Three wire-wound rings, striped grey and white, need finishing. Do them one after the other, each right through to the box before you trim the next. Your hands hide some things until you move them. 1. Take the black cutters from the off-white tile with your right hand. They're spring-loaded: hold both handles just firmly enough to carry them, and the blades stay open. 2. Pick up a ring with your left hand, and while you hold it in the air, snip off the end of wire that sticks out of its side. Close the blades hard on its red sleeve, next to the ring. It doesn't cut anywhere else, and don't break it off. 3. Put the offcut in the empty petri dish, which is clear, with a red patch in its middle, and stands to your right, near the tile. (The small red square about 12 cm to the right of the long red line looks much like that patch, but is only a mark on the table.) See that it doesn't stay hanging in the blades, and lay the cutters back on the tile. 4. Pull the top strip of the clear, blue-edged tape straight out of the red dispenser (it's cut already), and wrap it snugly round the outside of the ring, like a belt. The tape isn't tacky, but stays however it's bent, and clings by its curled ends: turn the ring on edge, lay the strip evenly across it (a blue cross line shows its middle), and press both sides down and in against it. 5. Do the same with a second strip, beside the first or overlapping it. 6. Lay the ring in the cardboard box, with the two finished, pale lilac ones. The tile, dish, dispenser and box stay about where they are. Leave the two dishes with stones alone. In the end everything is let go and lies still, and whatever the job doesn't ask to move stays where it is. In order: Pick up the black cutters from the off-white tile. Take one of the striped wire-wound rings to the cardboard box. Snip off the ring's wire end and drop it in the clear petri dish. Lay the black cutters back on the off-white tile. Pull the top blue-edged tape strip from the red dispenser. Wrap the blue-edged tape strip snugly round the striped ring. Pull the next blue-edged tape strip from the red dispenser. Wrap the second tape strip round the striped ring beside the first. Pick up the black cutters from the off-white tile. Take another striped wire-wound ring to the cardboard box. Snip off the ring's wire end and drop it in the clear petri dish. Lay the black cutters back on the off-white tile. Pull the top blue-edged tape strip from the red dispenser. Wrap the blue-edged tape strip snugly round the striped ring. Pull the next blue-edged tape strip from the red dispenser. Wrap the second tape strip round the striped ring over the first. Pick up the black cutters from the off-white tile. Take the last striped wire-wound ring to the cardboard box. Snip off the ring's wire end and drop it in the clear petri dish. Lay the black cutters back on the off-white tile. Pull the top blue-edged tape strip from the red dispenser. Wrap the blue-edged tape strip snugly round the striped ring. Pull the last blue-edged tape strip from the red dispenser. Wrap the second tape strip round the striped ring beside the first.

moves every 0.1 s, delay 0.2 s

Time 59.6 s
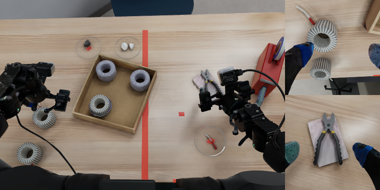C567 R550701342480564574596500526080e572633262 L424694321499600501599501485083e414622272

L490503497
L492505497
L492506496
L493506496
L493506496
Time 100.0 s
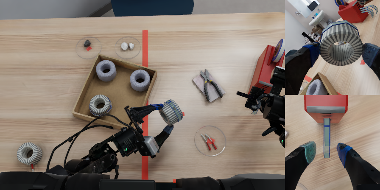C567 R583694328521586547592499461031e581625253 L512680311584500555541566437062e436647252

R499506493
R499505495
R499505495
R499503497
R500502498
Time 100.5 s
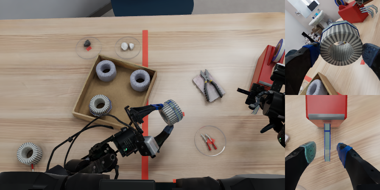C567 R583693328521585548592500460031e580627253 L512680311584500555541566437062e436647252

hold
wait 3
R498504494
R496507489
R496513490
R498516497
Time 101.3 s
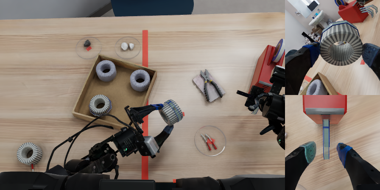C567 R583696325521586546592499460031e579628253 L512680311584500555541566437062e436647252

R500515500
R501510500e492510499
R501502503501500500476e495507498
R500500501500500501476
R501500500500500500488
